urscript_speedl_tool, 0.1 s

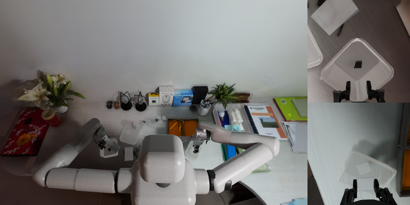R 286 1164 416, 0 100 0, 8 0 100, 34. L -339 1139 436, 0 100 0, -55 0 -84, 34. Camera 1234, 0 82 57, 100 0 0

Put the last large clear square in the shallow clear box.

speedl(in_tool([0.000, 0.000, 0.000, 0.00, 0.00, 0.00]), a=5) # right
rq_move(174) # right
speedl(in_tool([0.006, -0.031, -0.001, 0.00, 0.00, 0.00]), a=5) # left
rq_move(132) # left
